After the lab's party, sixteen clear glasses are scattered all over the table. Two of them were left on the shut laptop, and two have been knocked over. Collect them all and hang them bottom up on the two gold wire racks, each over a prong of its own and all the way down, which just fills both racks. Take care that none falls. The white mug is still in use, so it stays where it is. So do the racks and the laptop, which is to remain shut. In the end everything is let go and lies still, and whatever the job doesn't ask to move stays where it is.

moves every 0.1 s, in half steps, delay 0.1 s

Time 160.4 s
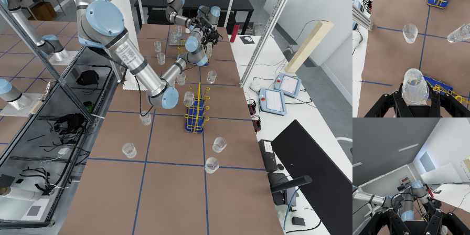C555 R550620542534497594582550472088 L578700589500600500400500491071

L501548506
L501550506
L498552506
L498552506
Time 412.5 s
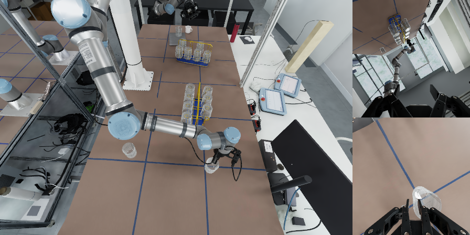C555 R564733330497600495446494416031 L526619569500497400586449501088

R501486498500500500483
R500474500500500500494
R500462500500500500494
R501454498500500500494
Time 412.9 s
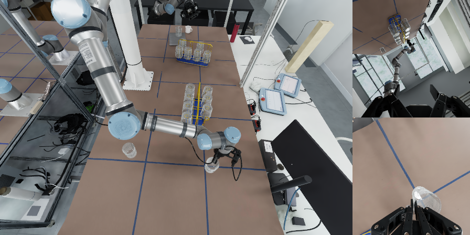C555 R564733330497600495446494416006 L526619569500497400586449501088

R498450496
R498452496
R498462496
R498474496
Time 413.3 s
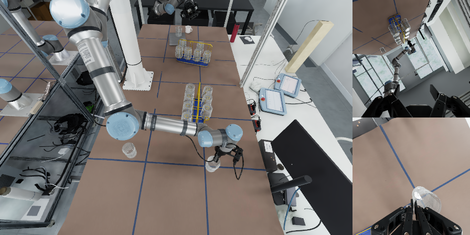C555 R564728330497600495446494416006 L526619569500497400586449501088

R498484496
R498490496
R498494496
hold
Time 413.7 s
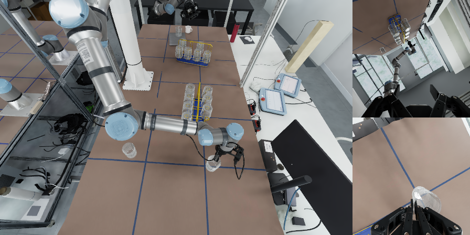C555 R564725330497600495446494416006 L526619569500497400586449501088

hold
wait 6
R500498510498498499495
R500484533499490494494
R497464566500480490495
